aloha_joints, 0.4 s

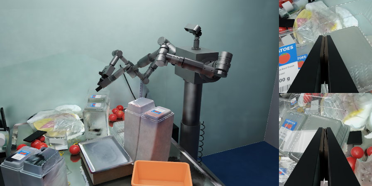R joints 129 -95 -64 -99 22 94 7, 618 -300 342, 64 27 -72, 9 -96 -27, 0. L joints -26 96 25 -60 -71 28 -81, 653 -188 336, 65 -42 -63, -58 -81 -6, 0. Camera 976 1617 969, -32 -88 -34, -94 34 0
[-0.448, 1.668, 0.443, -1.054, -1.233, 0.493, -1.409, 0.00, 2.250, -1.664, -1.115, -1.735, 0.391, 1.647, 0.125, 0.00]

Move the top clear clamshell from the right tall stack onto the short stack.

[-0.490, 1.546, 0.410, -1.378, -0.961, 0.683, -1.765, 0.00, 2.218, -1.715, -1.174, -1.828, 0.415, 1.687, 0.122, 0.00]
